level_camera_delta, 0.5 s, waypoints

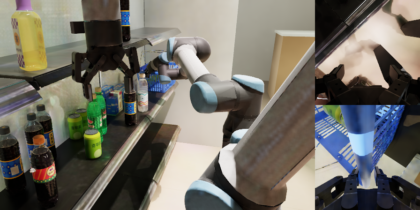R -93 436 1879, -50 51 70, -24 69 -68, 27. L -107 177 560, 4 100 -3, 84 -1 55, 85. Camera 584, 0 34 94, 100 0 0

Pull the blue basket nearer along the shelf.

R535501471500484499474
